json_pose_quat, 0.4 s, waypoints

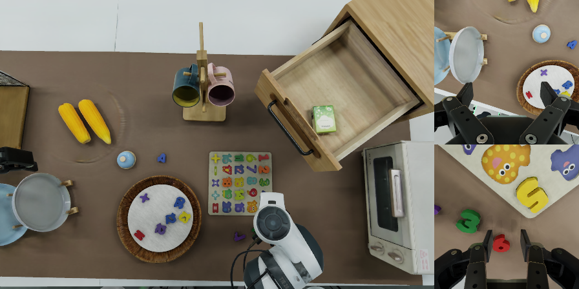R 323 -198 26, -21 -19 -96, 67 -74 0, 41. L 489 418 355, -10 1 -100, 35 -94 -4, 87. Camera 481 -15 859, 15 0 -99, 1 -100 0
{"right": {"position": [0.323, -0.198, 0.026], "rotation": [0.053, 0.923, 0.357, -0.133], "gripper": 0.041}, "left": {"position": [0.489, 0.418, 0.355], "rotation": [0.011, -0.983, -0.178, 0.048], "gripper": 0.087}}

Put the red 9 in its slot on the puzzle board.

{"right": {"position": [0.321, -0.191, 0.042], "rotation": [0.045, 0.929, 0.346, -0.122], "gripper": 0.040}}
